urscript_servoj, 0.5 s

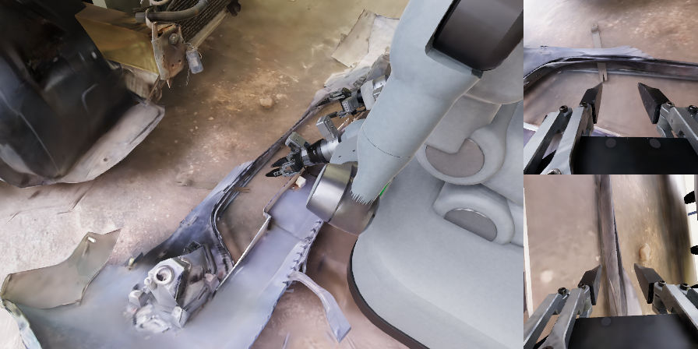R joints -14 43 -110 76 20 2 53, 379 -284 63, 76 33 -56, 62 -8 78, 45. L joints 51 -79 50 -75 -52 -8 -81, 363 52 78, 73 32 -61, 24 -95 -21, 47. Camera -46 689 954, 37 -53 -76, -82 -57 0
servoj([-0.2514, 0.7525, -1.9239, 1.3179, 0.3456, 0.0345, 0.9337]) # right
rq_move(142) # right
servoj([0.8985, -1.3720, 0.8673, -1.3032, -0.9034, -0.1453, -1.4224]) # left
rq_move(137) # left

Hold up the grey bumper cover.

servoj([-0.2914, 0.8219, -1.9215, 1.1991, 0.3357, 0.0577, 0.9333]) # right
rq_move(145) # right
servoj([0.9468, -1.3801, 0.7963, -1.3051, -0.8465, -0.1079, -1.3926]) # left
rq_move(134) # left
